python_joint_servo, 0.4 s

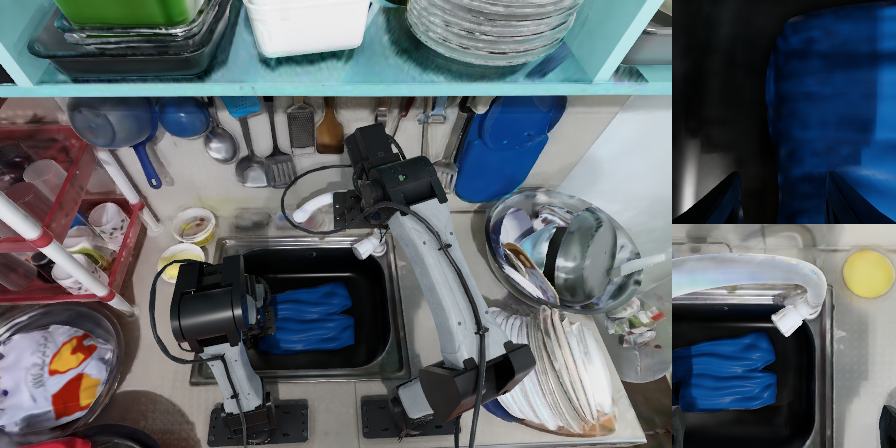R joints 19 85 104 -83 9 17, 307 -79 439, 45 -1 -89, -1 -100 1, 97. L joints 9 109 23 13 1 3, 251 193 38, 29 3 -96, 11 -99 0, 42. Camera -88 13 1002, 56 -4 -83, -5 -100 1
right.servo_j([0.328, 1.488, 1.813, -1.448, 0.158, 0.293])
right.gripper.move(0.097)
left.servo_j([0.165, 1.895, 0.401, 0.220, 0.017, 0.048])
left.gripper.move(0.042)

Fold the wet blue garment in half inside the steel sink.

right.servo_j([0.328, 1.489, 1.815, -1.448, 0.155, 0.292])
right.gripper.move(0.098)
left.servo_j([0.163, 1.940, 0.418, 0.247, 0.016, 0.046])
left.gripper.move(0.041)
